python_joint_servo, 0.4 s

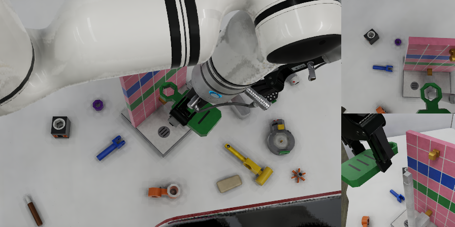R joints 50 71 -159 -53 -18 -56 76, 381 -113 211, 7 75 -65, 99 -15 -8, 35. L joints -106 -101 137 70 -80 -96 233, 316 -6 283, 19 15 -97, 65 -76 2, 46. Camera 100 55 831, 35 -6 -93, -16 -99 0
right.servo_j([0.880, 1.247, -2.776, -0.922, -0.312, -0.971, 1.321])
right.gripper.move(0.035)
left.servo_j([-1.855, -1.770, 2.383, 1.214, -1.392, -1.670, 4.073])
left.gripper.move(0.046)

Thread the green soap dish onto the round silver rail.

right.servo_j([0.973, 1.339, -2.770, -0.664, -0.345, -1.171, 1.329])
left.servo_j([-1.916, -1.787, 2.375, 1.158, -1.393, -1.663, 4.227])
left.gripper.move(0.000)
